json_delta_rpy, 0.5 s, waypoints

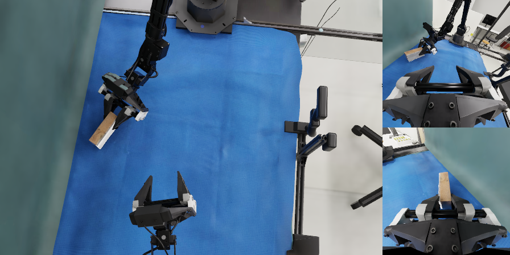R 241 -25 44, 45 78 -43, 87 -49 1, 20. L 47 144 179, 14 -95 -29, -95 -22 24, 68. Camera -36 287 1166, 3 -28 -96, -99 -12 0

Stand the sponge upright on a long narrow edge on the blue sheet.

{"right": {"position": {"x": 6.7, "y": 6.7, "z": -16.4}, "rotation": {"roll": 0.4, "pitch": -0.4, "yaw": 0.0}, "grip": 0.00}, "left": {"position": {"x": -0.1, "y": -0.2, "z": -0.6}, "rotation": {"roll": 0.1, "pitch": 0.0, "yaw": 0.0}, "grip": 1.00}}
